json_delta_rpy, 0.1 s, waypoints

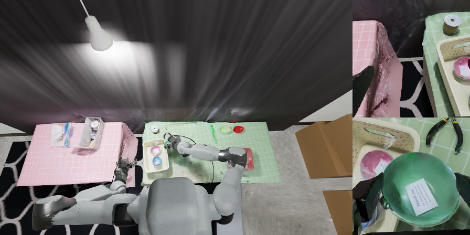R 447 54 153, 32 39 -87, 45 -86 -22, 78. L 327 349 268, 77 0 -64, 0 -100 1, 100. Camera 64 -20 1560, 41 0 -91, -3 -100 -1

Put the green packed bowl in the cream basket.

{"right": {"position": {"x": -13.5, "y": 108.6, "z": 14.8}, "rotation": {"roll": -2.8, "pitch": -15.3, "yaw": 22.2}, "grip": 0.60}, "left": {"position": {"x": 0.2, "y": -0.1, "z": -0.5}, "rotation": {"roll": -0.2, "pitch": 0.0, "yaw": 0.0}, "grip": 1.00}}
